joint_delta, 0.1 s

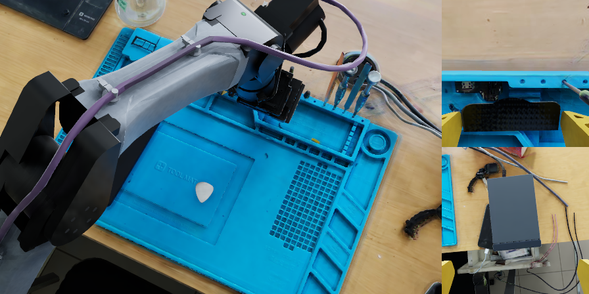R joints -12 77 99 -84 -6 -11, 274 -296 311, 47 1 -88, 0 -100 -1, 93. L joints -15 136 112 -54 -6 -19, 496 144 26, 23 5 -97, 9 -100 -3, 73. Camera 161 -13 783, 29 20 -94, 51 -86 -2

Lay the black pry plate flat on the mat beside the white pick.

L497458518452505509497
